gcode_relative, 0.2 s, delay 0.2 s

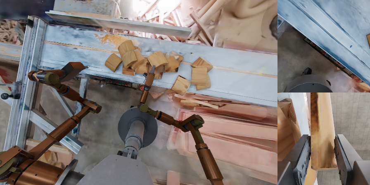R 655 -39 100, 99 -11 -13, 13 -5 99, 18. L 539 452 124, 32 0 -95, 64 -74 22, 84. Base. Head 12 46. Camera 468 -30 762, 0 8 -100, 20 -98 -8

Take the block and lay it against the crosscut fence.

T1 G91 G1 X-0.9 Y-0.9 Z9.8 A0.0 B0.0 C-0.2 S9.7
T2 G91 G1 X0.0 Y0.0 Z0.0 A0.0 B0.0 C0.0 S82.9
